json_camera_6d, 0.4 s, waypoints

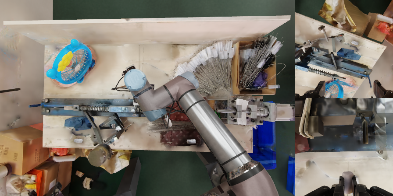R -30 -52 878, 4 3 100, -100 -5 4, 15. L -338 302 566, -10 -43 90, -94 34 6, 87. Camera 965, -5 0 -100
{"right": {"position": [-0.030, -0.052, 0.878], "rotation": [-0.047, 0.999, -0.028, -0.998, -0.045, 0.044], "gripper": 0.015}, "left": {"position": [-0.338, 0.302, 0.566], "rotation": [0.326, 0.839, 0.435, -0.940, 0.337, 0.055], "gripper": 0.087}}

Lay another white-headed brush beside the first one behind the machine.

{"right": {"position": [0.000, -0.053, 0.909], "rotation": [-0.011, 1.000, -0.027, -0.999, -0.010, 0.052], "gripper": 0.001}, "left": {"position": [-0.338, 0.302, 0.566], "rotation": [0.326, 0.839, 0.435, -0.940, 0.337, 0.055], "gripper": 0.087}}
